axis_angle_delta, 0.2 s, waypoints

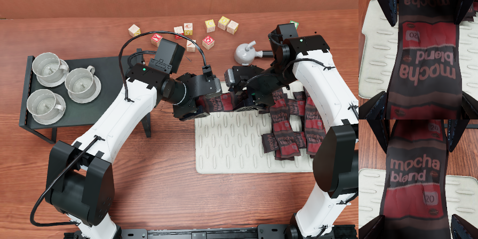R 354 -105 163, -7 63 -77, 100 9 -2, 56. L 345 -13 164, 6 -63 -77, -99 -10 1, 61. Camera 25 36 895, 35 2 -94, -3 -100 -3

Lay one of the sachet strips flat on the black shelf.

right position: 0.0 0.0 0.0; rotation: -0.35 0.92 -0.18 0.1; gripper: 1.5
left position: -0.1 0.0 0.0; rotation: 0.02 0.73 -0.69 0.6; gripper: 2.0
